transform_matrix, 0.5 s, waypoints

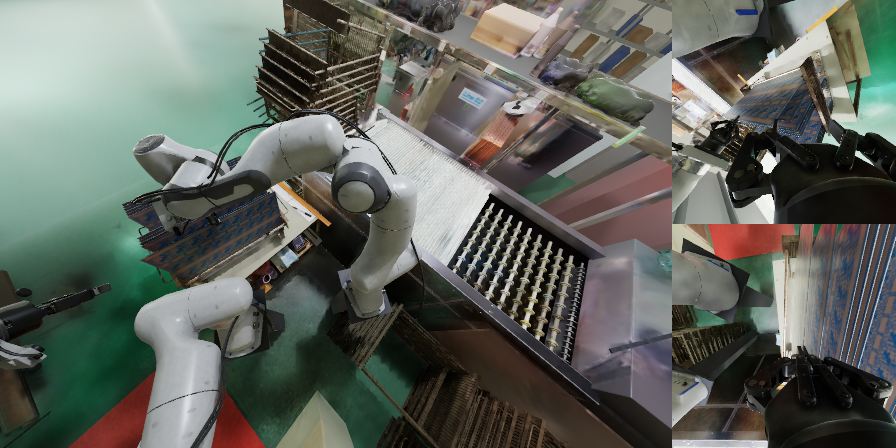R 311 276 426, -5 -1 -100, 90 44 -5, 3. L 135 582 437, 51 -46 -72, 12 87 -47, 87. Camera -105 0 1104, 42 -22 -88, -25 -96 12
right matrix: -0.436 0.898 -0.053 0.311 0.900 0.437 -0.007 0.276 0.017 -0.051 -0.999 0.426; gripper: 0.003
left matrix: -0.850 0.123 0.513 0.135 -0.151 0.875 -0.461 0.582 -0.505 -0.469 -0.725 0.437; gripper: 0.087

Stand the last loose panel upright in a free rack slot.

right matrix: -0.431 0.902 -0.039 0.309 0.902 0.431 -0.015 0.284 0.003 -0.042 -0.999 0.386; gripper: 0.000
left matrix: -0.850 0.123 0.513 0.135 -0.151 0.875 -0.461 0.582 -0.505 -0.469 -0.724 0.437; gripper: 0.088
